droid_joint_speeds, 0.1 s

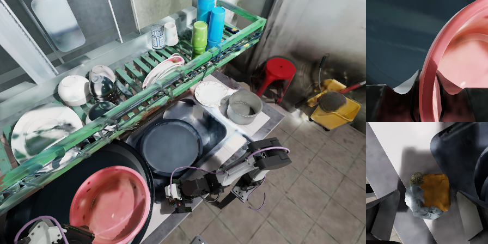R joints 59 91 36 18 3 2, 205 95 32, 46 65 -61, 82 -57 0, 87. L joints 40 88 99 -63 34 17, 322 392 285, 75 -9 -66, 10 -97 24, 19. Camera 72 188 966, 37 -39 -84, -73 -68 0

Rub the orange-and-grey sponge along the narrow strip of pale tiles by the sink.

[0.00, 0.10, -0.06, 0.15, 0.00, 0.00, 0.00, 0.00, 0.00, 0.00, 0.00, 0.00, 0.00, 1.00]
